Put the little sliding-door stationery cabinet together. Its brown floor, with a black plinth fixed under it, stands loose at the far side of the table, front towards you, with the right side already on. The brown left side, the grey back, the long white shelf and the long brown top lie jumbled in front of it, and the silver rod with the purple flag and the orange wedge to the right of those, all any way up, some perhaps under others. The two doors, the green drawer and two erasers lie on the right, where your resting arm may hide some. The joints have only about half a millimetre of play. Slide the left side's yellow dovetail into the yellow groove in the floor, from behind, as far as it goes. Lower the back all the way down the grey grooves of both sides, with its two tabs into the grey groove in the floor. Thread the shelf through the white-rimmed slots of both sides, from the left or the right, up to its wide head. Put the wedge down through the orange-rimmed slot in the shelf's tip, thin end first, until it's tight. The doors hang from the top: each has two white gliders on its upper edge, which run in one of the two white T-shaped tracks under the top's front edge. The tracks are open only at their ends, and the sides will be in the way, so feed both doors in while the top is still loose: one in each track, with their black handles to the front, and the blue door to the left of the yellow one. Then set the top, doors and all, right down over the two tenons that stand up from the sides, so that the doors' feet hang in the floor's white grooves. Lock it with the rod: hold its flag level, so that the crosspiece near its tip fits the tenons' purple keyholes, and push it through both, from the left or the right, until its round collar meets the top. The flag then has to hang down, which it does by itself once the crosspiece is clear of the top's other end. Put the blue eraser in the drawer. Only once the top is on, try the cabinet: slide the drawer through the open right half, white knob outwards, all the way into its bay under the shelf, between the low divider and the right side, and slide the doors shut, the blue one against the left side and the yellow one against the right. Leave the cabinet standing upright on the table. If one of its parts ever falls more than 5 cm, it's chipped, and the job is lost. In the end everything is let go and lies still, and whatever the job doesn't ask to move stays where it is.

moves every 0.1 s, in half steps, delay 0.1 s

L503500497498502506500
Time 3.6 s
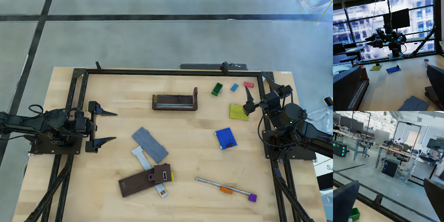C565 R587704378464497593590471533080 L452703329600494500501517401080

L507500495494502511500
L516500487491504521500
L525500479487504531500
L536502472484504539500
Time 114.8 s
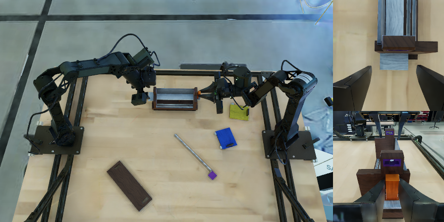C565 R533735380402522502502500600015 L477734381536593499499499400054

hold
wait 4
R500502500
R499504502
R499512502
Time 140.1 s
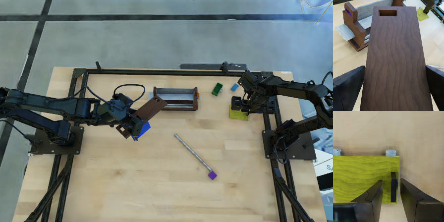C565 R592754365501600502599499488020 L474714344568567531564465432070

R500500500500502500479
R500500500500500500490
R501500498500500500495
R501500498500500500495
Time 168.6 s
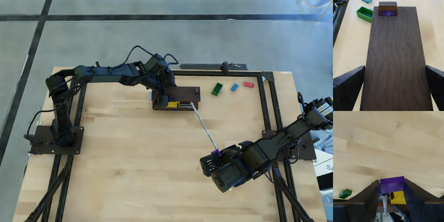C565 R542710309474589537406486470028 L508730378570571499499500400070

R493496587467588515490
R496496587469590516490
R503496585470590514490
R507494586473590514490
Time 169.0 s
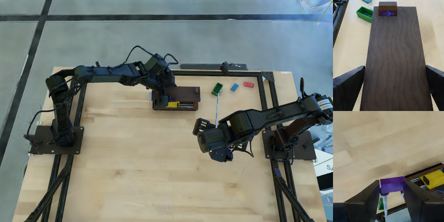C565 R541710326486594530409476534028 L508730378570571499499500400070

R514494584473588514490
R515492582475588515490
R519490581475590515490
R523490579475590515490
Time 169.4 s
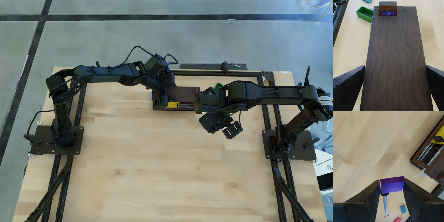C565 R543708343492598519450479584028 L508730378570571499499500400070

R527488577476590517490
R529488575476590517490
R533486574476590517490
R537486572476592517490
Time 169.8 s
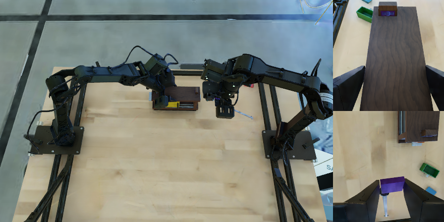C565 R549706359490599509513492599028 L508730378570571499499500400070

R542484568476592517490
R545482568478590518490
R549482566478588518490
R550480565478590518490
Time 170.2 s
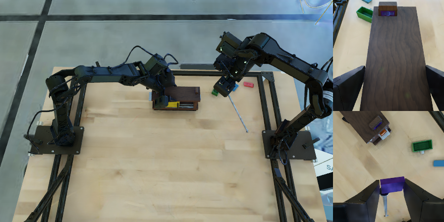C565 R557703373483598503570510571028 L508730378570571499499500400070

R554478560476590519490
R558478558476590519490
R562478554475590521490
R565478550475590521490
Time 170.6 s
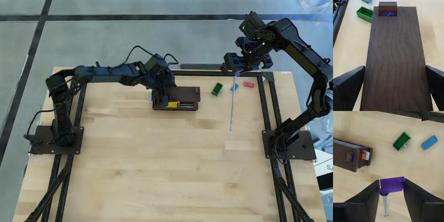C565 R567699384473596502594526521028 L508730378570571499499500400070

R567474547477588522490
R570472547477588525490
R574472542477588528490
R578472538477588528490
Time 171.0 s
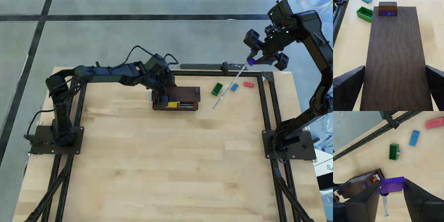C565 R582693395460591508578539451028 L508730378570571499499500400070

R580470532477586528490
R581470528476586529490
R569494513473572527490
R557518500471560526490
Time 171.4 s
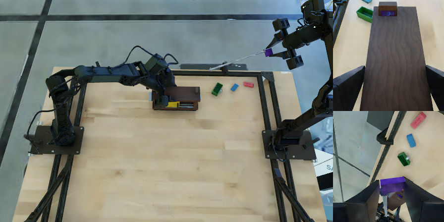C565 R598688402452585521527537411028 L508730378570571499499500400070

R530562473465536518490
R511594455459520513490
R495614431454506509490
R489616419455502507490
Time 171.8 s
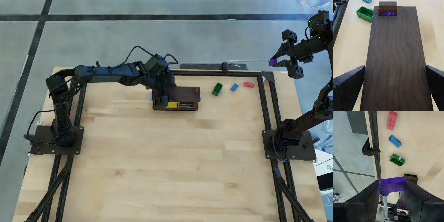C565 R604701395447584511501514401028 L508730378570571499499500400070

R479604418461500507490
R474590424466500506490
R468562448479500503490
R464544468487500503490
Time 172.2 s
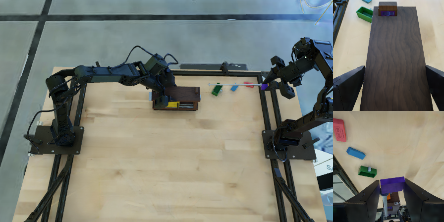C565 R599721379444582490501488401028 L508730378570571499499500400070

R473524488
R483512496
R492502501
R496502499
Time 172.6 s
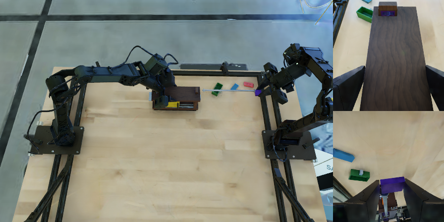C565 R595725376443581487501485401028 L508730378570571499499500400070

hold
hold
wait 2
R497502500
R494504501
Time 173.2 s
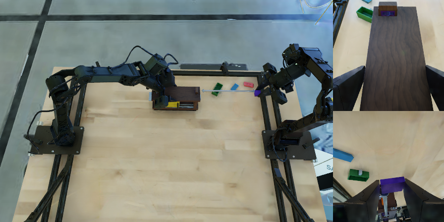C565 R594725376443581487501484401028 L508730378570571499499500400070

R493508502
R490510502502502501490
R492510501
R494506501
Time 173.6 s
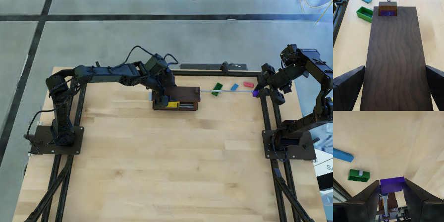C565 R593727377443581488500485401028 L508730378570571499499500400070

R496502502
hold
hold
hold
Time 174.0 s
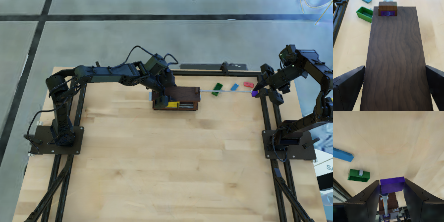C565 R592727377443581488500485401028 L508730378570571499499500400070

hold
hold
R501502498
hold
R500502500498502499490
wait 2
